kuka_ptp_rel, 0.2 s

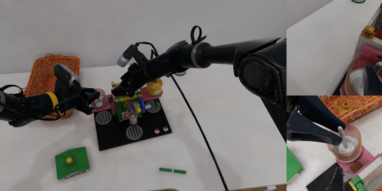R joints 23 130 -88 72 39 -94, 435 21 193, 18 75 -64, 90 -39 -20, 67. L joints -9 121 -52 53 -44 -24, 428 110 173, 57 -65 -50, -74 -67 1, 16. Camera 8 -5 695, 60 -7 -80, -11 -99 0

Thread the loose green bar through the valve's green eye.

R: GRIP(66.7)
L: PTP_REL {A1 0.64, A2 -0.85, A3 0.96, A4 0.63, A5 -0.30, A6 -0.09}
L: GRIP(15.9)
